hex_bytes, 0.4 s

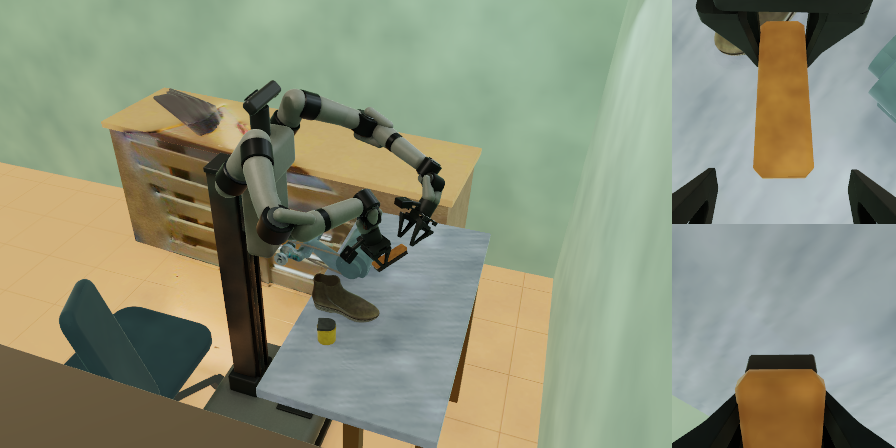R 137 1121 1432, 30 95 1, -46 14 88, 34. L 219 1068 1485, -51 76 -39, -47 14 87, 64. Camera 1250, 0 56 83, 100 0 0

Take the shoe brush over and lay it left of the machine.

7FD8027FE800800800C088028027FC7F880080248D
